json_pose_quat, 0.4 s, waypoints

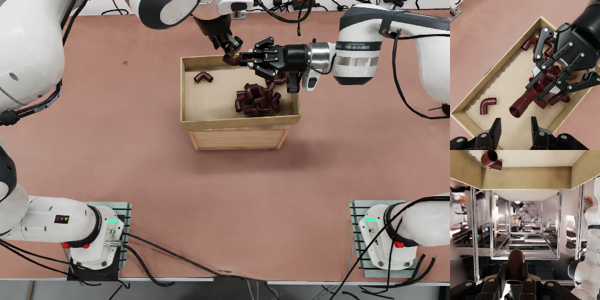R 429 -7 406, 1 100 -1, -100 1 1, 22. L 419 49 462, 14 -14 -98, -70 -71 0, 41. Camera -55 34 1047, 32 2 -95, -1 -100 -2
{"right": {"position": [0.429, -0.007, 0.406], "rotation": [0.500, -0.497, 0.507, 0.496], "gripper": 0.022}, "left": {"position": [0.419, 0.049, 0.462], "rotation": [0.036, 0.920, -0.379, 0.092], "gripper": 0.041}}

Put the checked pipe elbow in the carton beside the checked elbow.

{"right": {"position": [0.428, -0.006, 0.405], "rotation": [0.497, -0.503, 0.503, 0.497], "gripper": 0.000}, "left": {"position": [0.417, 0.050, 0.463], "rotation": [0.034, 0.920, -0.380, 0.093]}}
